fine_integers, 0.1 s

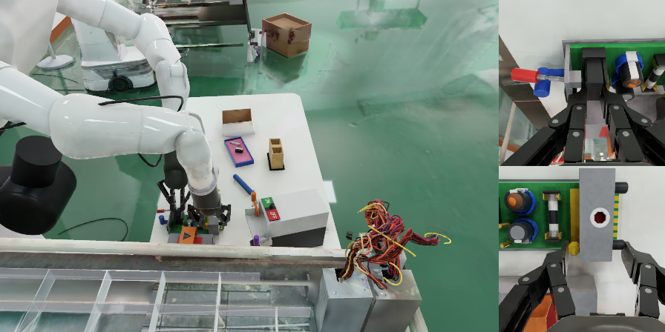R 463 -84 37, 2 26 -97, 100 3 3, 54. L 348 -50 39, 3 -51 -86, 100 4 2, 14. Camera 623 -801 876, -5 77 -64, 100 6 -1
46270,-8410,3708,-20580,-21264,-3011,5382,34781,-5026,3914,18730,19383,-5029,1379

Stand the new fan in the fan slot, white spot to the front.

46270,-8409,3709,-20584,-21269,-3014,4156,34782,-5026,3914,18729,19386,-5034,0
